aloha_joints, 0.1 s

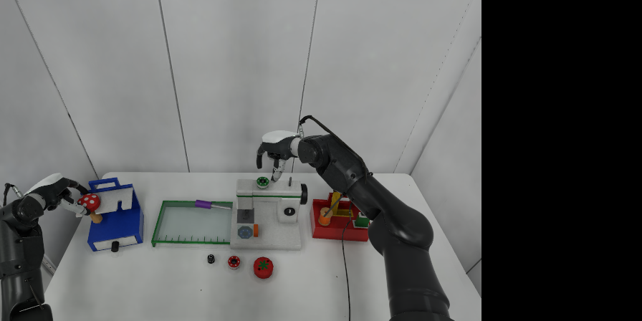R joints -80 -26 62 45 -5 3 37, 626 -63 219, -28 43 -86, 84 54 0, 53, tips -62 115 175, -56 191 167, -41 122 106, -59 127 97, -85 124 93. L joints -37 41 17 21 49 13 -60, 552 451 173, 18 -46 -87, 93 37 -1, 60, tips -4 113 189, -5 193 181, 5 124 115, 24 130 113, 45 130 116. Camera 9 5 828, 74 1 -67, 0 -100 -1
[-0.637, 0.717, 0.291, 0.361, 0.854, 0.222, -1.040, 0.63, -0.004, 0.113, 0.189, -0.005, 0.193, 0.181, 0.005, 0.124, 0.115, 0.024, 0.130, 0.113, 0.045, 0.130, 0.116, -1.391, -0.455, 1.088, 0.779, -0.089, 0.048, 0.653, 0.55, -0.062, 0.115, 0.175, -0.056, 0.191, 0.167, -0.041, 0.122, 0.106, -0.059, 0.127, 0.097, -0.085, 0.124, 0.093]

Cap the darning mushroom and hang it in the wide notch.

[-0.629, 0.708, 0.289, 0.357, 0.860, 0.230, -1.035, 0.14, -0.004, 0.112, 0.189, -0.005, 0.192, 0.181, 0.005, 0.124, 0.115, 0.024, 0.130, 0.113, 0.045, 0.130, 0.116, -1.391, -0.455, 1.088, 0.779, -0.089, 0.048, 0.653, 0.61, -0.062, 0.116, 0.175, -0.056, 0.191, 0.167, -0.041, 0.122, 0.106, -0.058, 0.127, 0.097, -0.085, 0.124, 0.093]
